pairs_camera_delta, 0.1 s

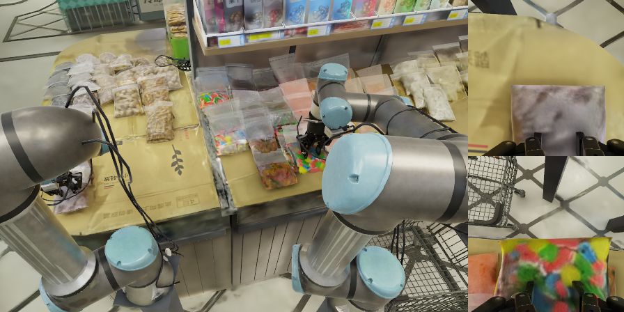R 267 -7 1044, -3 72 69, -94 22 -26, 46. L -574 137 1059, -1 68 74, -95 23 -22, 36. Camera 924, 1 -68 -74

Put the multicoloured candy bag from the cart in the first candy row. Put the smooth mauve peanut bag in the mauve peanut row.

R: position x=-113 y=-22 z=+20 rotation rx=+0.4 ry=+0.9 rz=-0.3 grip=-40 | L: position x=+0 y=+2 z=+1 rotation rx=-0.1 ry=+0.2 rz=+0.1 grip=-36
